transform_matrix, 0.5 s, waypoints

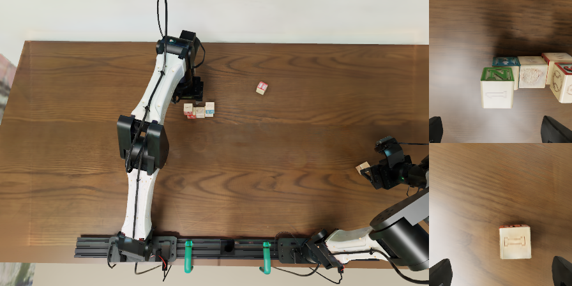R 239 -447 80, 37 21 -90, 41 -91 -4, 70. L 451 135 107, -2 1 -100, -1 -100 -1, 69. Camera 27 37 896, 33 1 -94, 1 -100 0
right matrix: 0.832 0.413 0.371 0.239 0.358 -0.910 0.209 -0.447 0.424 -0.041 -0.905 0.080; gripper: 0.070
left matrix: 1.000 -0.006 -0.019 0.451 -0.006 -1.000 0.010 0.135 -0.019 -0.010 -1.000 0.107; gripper: 0.069

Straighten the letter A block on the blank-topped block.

right matrix: 0.825 0.439 0.356 0.241 0.398 -0.898 0.185 -0.457 0.402 -0.011 -0.916 0.074
left matrix: 1.000 -0.008 -0.018 0.451 -0.008 -1.000 0.006 0.135 -0.018 -0.006 -1.000 0.107; gripper: 0.070
